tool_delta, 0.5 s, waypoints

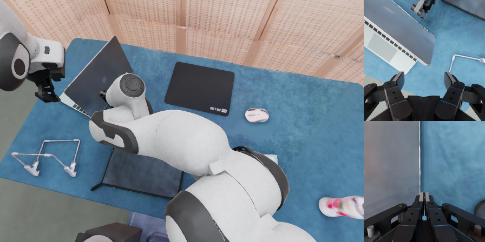R -295 736 386, -49 83 26, 74 55 -39, 1. L -407 551 346, -14 99 7, 16 9 -98, 66. Camera 786, 0 92 39, 100 0 0

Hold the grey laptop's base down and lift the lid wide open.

R499518485500499500499 L480502486500500500499
